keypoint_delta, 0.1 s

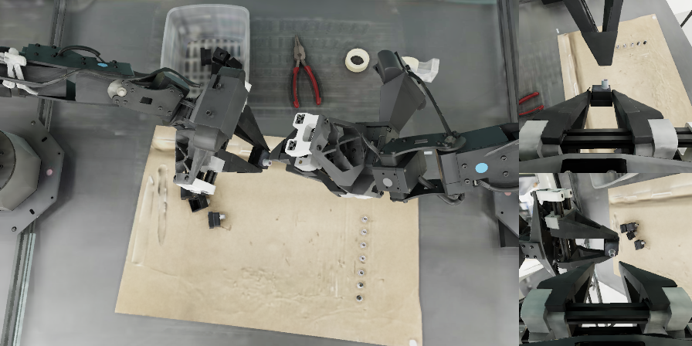R 13 553 154, -74 63 22, 60 78 -19, 27. L -27 598 168, 71 66 -23, -30 -1 -95, 25. Camera 788, -4 97 24, 100 4 0

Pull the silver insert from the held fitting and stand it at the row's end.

R497506503500498502506504501 L501495505511497526495496478
